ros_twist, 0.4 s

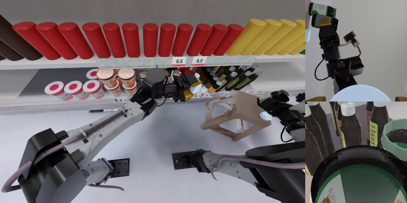R 230 -624 221, 88 -37 -29, -40 -91 -6, 44. L 278 -192 303, 4 -100 6, 15 6 99, 46. Camera 77 11 572, 48 -8 -87, -9 -100 4

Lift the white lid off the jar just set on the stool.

right_twist: {linear: {x: 0.000, y: 0.000, z: -0.001}, angular: {x: -0.01, y: 0.00, z: 0.00}}
right_gripper: {position: 0.033}
left_twist: {linear: {x: 0.000, y: 0.000, z: 0.000}, angular: {x: 0.00, y: 0.00, z: 0.00}}
left_gripper: {position: 0.034}
